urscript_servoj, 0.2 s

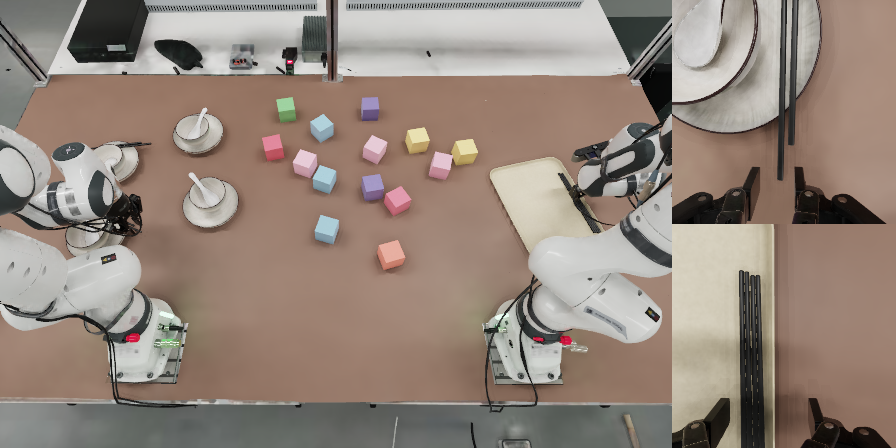R joints -46 21 7 -139 -36 166 -19, 416 -831 31, 5 -17 -98, 24 -95 18, 66. L joints 25 -10 -12 -172 0 160 -54, 284 609 61, -6 1 -100, 93 -37 -6, 29. Camera -242 -7 1119, 45 0 -89, 0 -100 0
servoj([-0.8046, 0.3602, 0.1244, -2.4244, -0.6203, 2.8970, -0.3334]) # right
rq_move(59) # right
servoj([0.4427, -0.1801, -0.2029, -3.0043, -0.0016, 2.8003, -0.9468]) # left
rq_move(169) # left

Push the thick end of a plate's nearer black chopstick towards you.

servoj([-0.9427, 0.2181, 0.2862, -2.4962, -0.3970, 2.7836, -0.5451]) # right
servoj([0.5002, -0.0673, -0.2217, -2.9793, 0.1206, 2.8811, -1.0194]) # left
rq_move(167) # left
